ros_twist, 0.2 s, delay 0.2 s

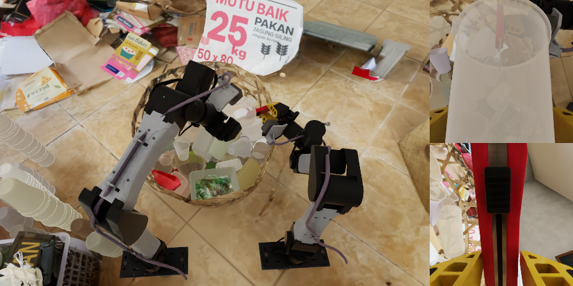R 420 -174 406, 77 63 10, 16 -35 92, 29. L 306 -21 510, 36 -52 -77, -79 -61 4, 76. Camera -144 14 1089, 54 -1 -84, -5 -100 -3

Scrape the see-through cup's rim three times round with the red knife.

right_twist: {linear: {x: -0.095, y: -0.065, z: 0.099}, angular: {x: -0.42, y: -0.19, z: -0.43}}
right_gripper: {position: 0.026}
left_twist: {linear: {x: 0.005, y: 0.002, z: 0.002}, angular: {x: 0.03, y: -0.05, z: 0.01}}
left_gripper: {position: 0.074}
